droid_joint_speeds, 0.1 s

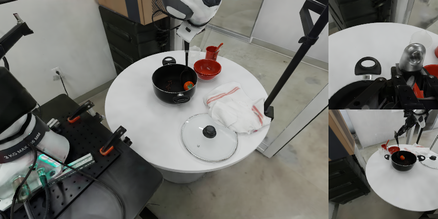R joints 7 40 -18 -100 85 135 61, 742 -16 279, 50 53 -68, 74 -68 2, 23. Camera 73 -434 650, 49 43 -76, 63 -78 -4

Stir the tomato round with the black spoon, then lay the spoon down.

[-0.02, 0.00, 0.01, -0.01, 0.05, -0.01, -0.03, 1.00]
